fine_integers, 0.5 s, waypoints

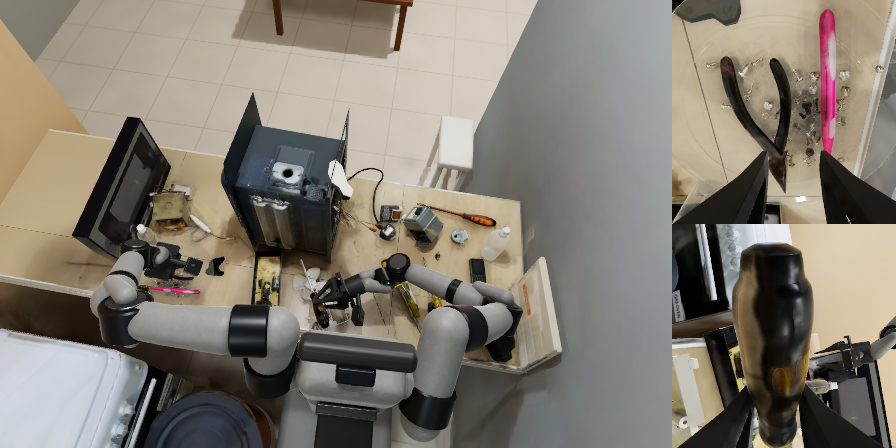R 208 92 140, -42 87 -25, 16 34 93, 26. L 273 533 97, 2 6 -100, -100 9 -1, 30. Camera -123 33 1242, 46 3 -89, 9 -100 2
20838,9182,13983,1719,-21752,-15788,2627,27288,53345,9650,-20795,22814,487,3005

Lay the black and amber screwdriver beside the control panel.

20829,9179,13970,1713,-21742,-15773,0,21321,35478,12223,-18015,25243,-3302,3009
